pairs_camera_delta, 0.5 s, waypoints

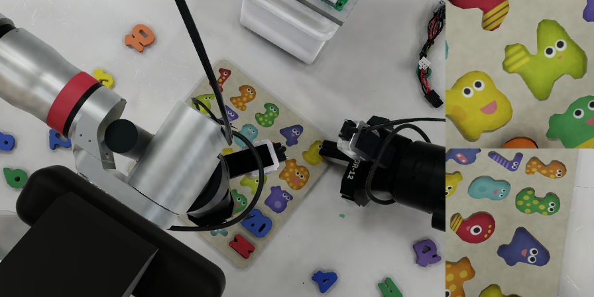R 158 5 819, -74 -24 63, 42 -89 16, 0. L -21 50 808, 13 13 98, 33 93 -16, 39. Camera 826, 0 -18 -98

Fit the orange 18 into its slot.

R: position x=+1 y=+1 z=+2 rotation rx=+0.3 ry=+0.5 rz=+0.0 | L: position x=-1 y=+0 z=+0 rotation rx=-1.2 ry=-2.1 rz=-0.1 grip=-11
